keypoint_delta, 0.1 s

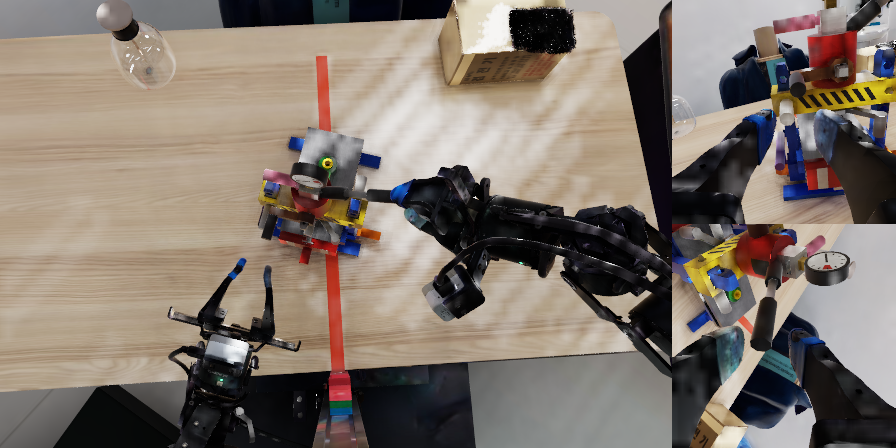R 76 487 133, -73 57 37, -50 -82 29, 28. L -98 592 78, 28 -17 94, 95 16 -25, 26. Camera 750, 1 98 22, 100 -1 0

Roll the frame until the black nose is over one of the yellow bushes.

R491513505496497499498497501 L500500500504501498496499501
